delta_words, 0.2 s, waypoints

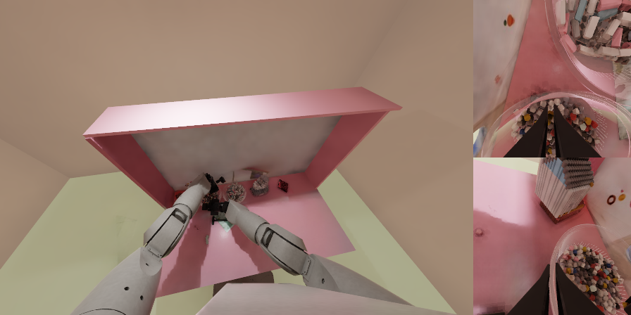R -215 938 354, -79 57 22, 2 -33 94, 7. L -166 950 486, 19 98 11, 49 0 -87, 8. Base. Camera 1003, 0 75 66, 100 0 0

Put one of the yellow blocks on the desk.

R right 2 down 2 tipright 1 close 5 L left 11 up 26 near 4 tipaway 0 close 5 B500500500
